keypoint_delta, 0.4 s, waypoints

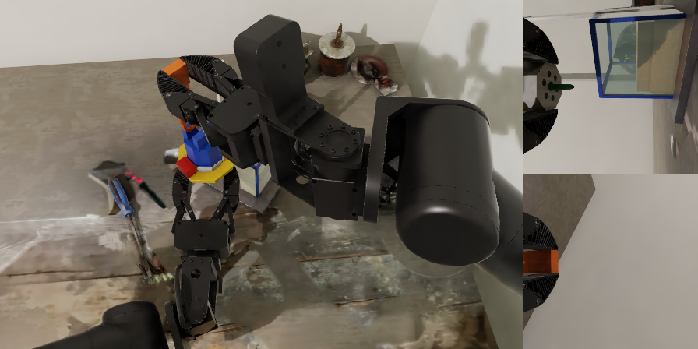R -100 379 359, -69 21 69, 71 -1 71, 26. L -90 606 369, 0 -5 100, -100 0 0, 52. Camera 777, 0 86 50, 100 0 0

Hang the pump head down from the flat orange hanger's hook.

R500529499518500518482501481 L501499501540499500458498499
